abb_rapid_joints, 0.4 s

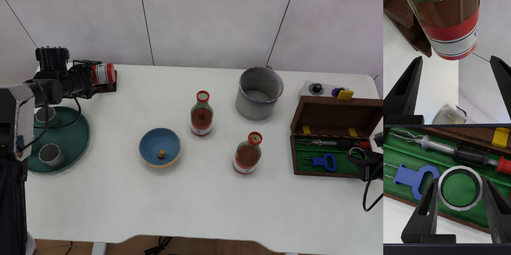R joints -31 123 -38 -28 35 -39, 370 -447 74, 70 25 -66, 32 -95 -2, 45. L joints 4 149 -101 -5 -21 -83, 606 308 87, 71 -32 -63, 64 -8 77, 77. Camera 52 -4 790, 48 2 -88, 4 -100 0
T_ROB_R: MoveAbsJ [-31.5,123.4,-38.3,-28.3,35.2,-38.9], vmax, fine, tool0;
T_ROB_R: g_MoveTo 45.4;
T_ROB_L: MoveAbsJ [3.9,148.7,-101.2,-5.5,-21.2,-83.3], vmax, fine, tool0;
T_ROB_L: g_MoveTo 76.5;

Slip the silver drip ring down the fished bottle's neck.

T_ROB_R: MoveAbsJ [-15.4,115.3,-46.1,-16.0,33.2,-34.8], vmax, fine, tool0;
T_ROB_R: g_MoveTo 0.0;
T_ROB_L: MoveAbsJ [2.6,144.4,-99.9,1.4,-38.5,-42.2], vmax, fine, tool0;
T_ROB_L: g_MoveTo 68.6;
